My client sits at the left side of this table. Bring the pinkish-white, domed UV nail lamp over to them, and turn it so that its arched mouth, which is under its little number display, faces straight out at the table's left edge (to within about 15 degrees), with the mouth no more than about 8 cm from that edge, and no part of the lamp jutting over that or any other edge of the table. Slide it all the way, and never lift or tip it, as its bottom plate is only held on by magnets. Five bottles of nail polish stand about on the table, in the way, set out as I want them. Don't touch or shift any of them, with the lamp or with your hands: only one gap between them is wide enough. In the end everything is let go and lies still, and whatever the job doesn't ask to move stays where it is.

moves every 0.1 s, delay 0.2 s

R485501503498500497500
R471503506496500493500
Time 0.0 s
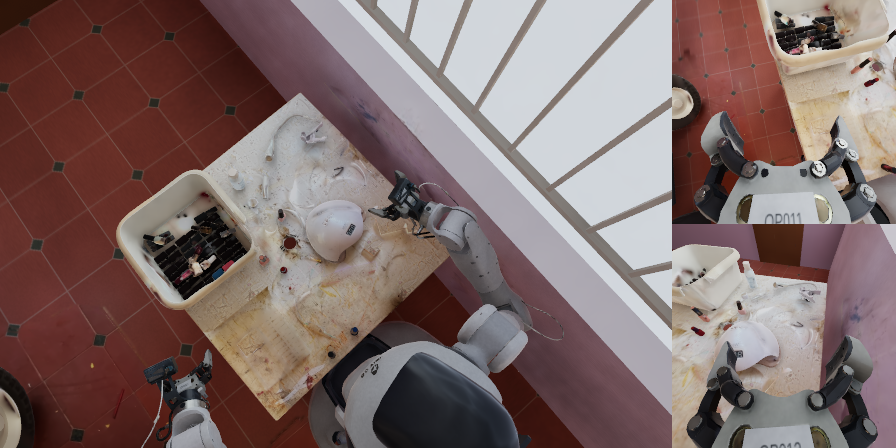C576 R528812354420528553555500583126e620830264 L402806238466562570589498545126e457809137

R463500506496499492500
R476498504498499496500
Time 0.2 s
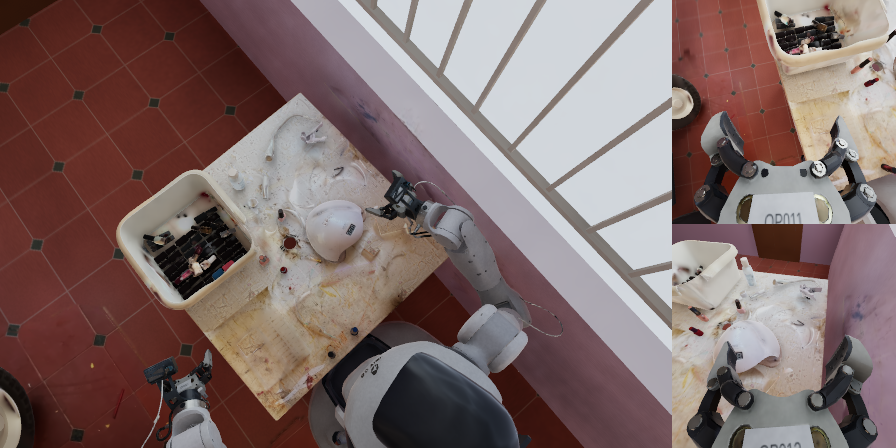C576 R526813355421530553556501583126e620830266 L402806238466562570589498545126e457809137

R476497504497499496492
R470501507495501493492
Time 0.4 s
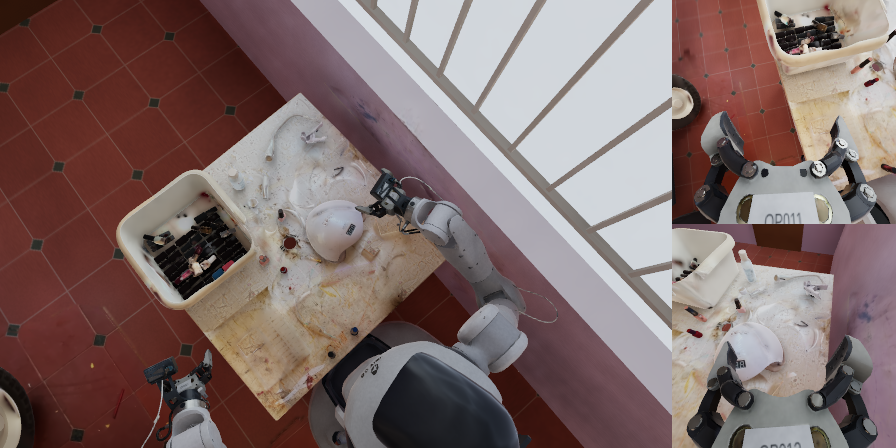C576 R518813356423537551555500583126e615828275 L402806238466562570589498545126e457809137

R463498507496500492495
R475498504498499495500
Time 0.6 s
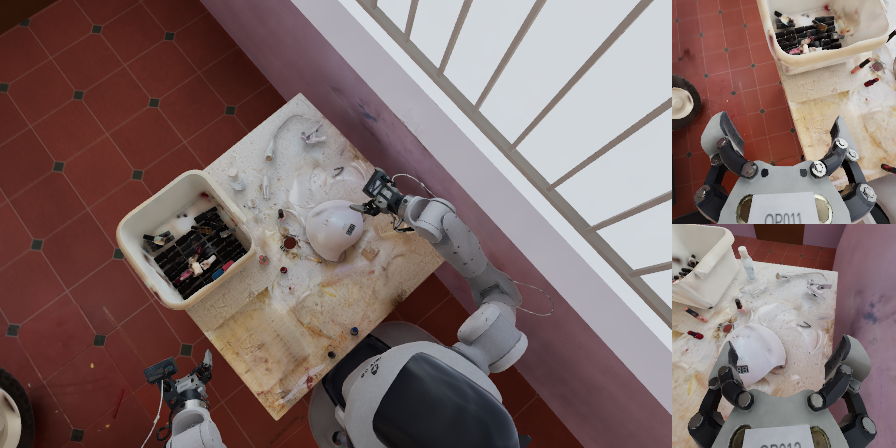C576 R515814356424541550556501583123e613828279 L402806238466562570589498545126e457809137

R476497505497499495495
R470501506494500491495
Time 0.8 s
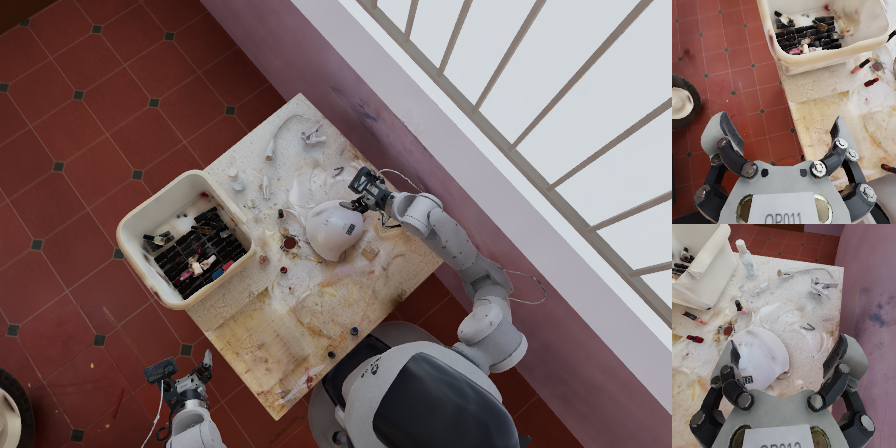C576 R507814358427548549556501583119e606826287 L402806238466562570589498545126e457809137

R464498506495500491500
R467497504493500489495
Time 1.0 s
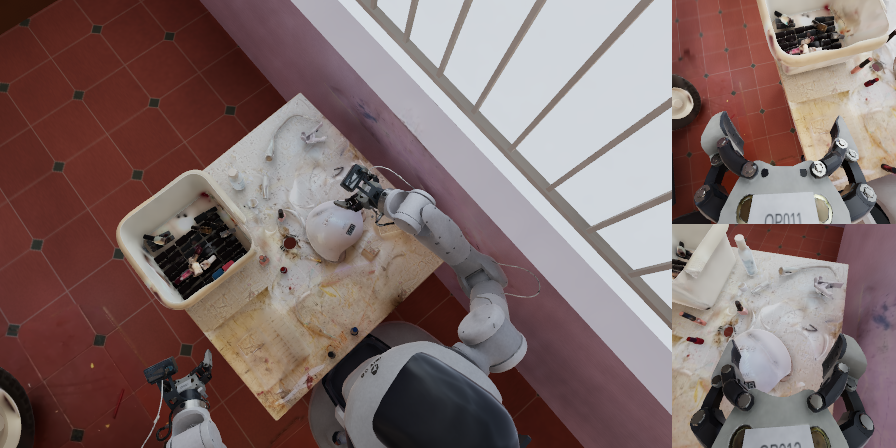C576 R502815359430554547556501583116e601824292 L402806238466562570589498545126e457809137

R470498502491500486500e463466535
R478495500491500485494e471461534
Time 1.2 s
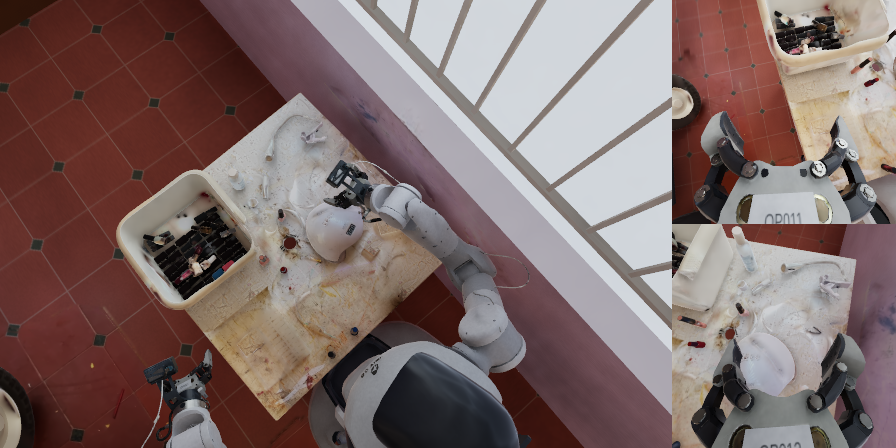C576 R496816360434561544556500583113e593820298 L402806238466562570589498545126e457809137

R489496499492500484500
R493495498492500484494
